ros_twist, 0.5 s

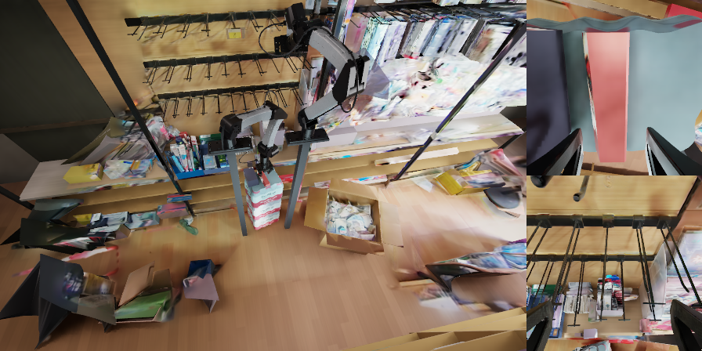R 274 -132 806, 83 -1 -55, 0 -100 2, 98. L 127 -2 81, 0 0 -100, 24 -97 0, 53. Camera -742 163 1234, 59 -11 -80, -18 -98 0

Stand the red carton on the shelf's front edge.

right_twist: {linear: {x: 0.000, y: 0.000, z: 0.000}, angular: {x: 0.00, y: 0.00, z: 0.00}}
right_gripper: {position: 0.098}
left_twist: {linear: {x: 0.002, y: 0.000, z: -0.047}, angular: {x: 0.00, y: 0.00, z: 0.00}}
left_gripper: {position: 0.053}
